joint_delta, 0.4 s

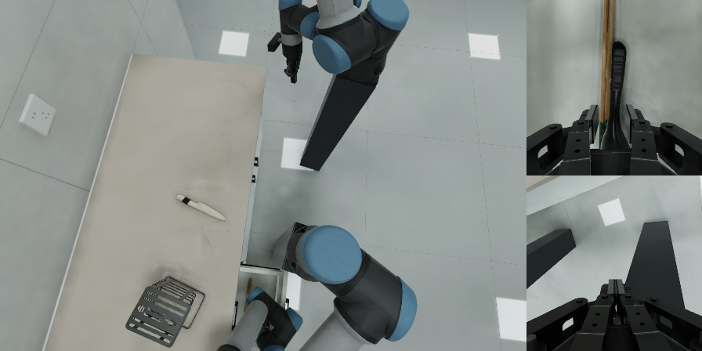R joints -219 -50 157 -176 -86 -34, 221 -313 421, -23 29 -93, -14 -95 -27, 1. L joints -112 21 94 -204 -117 150, 107 646 9, 42 -18 -89, -90 -17 -39, 28. Camera 134 373 1371, 8 -26 -96, -95 -30 0

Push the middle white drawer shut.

R500500500500500500499 L503483526493500503501
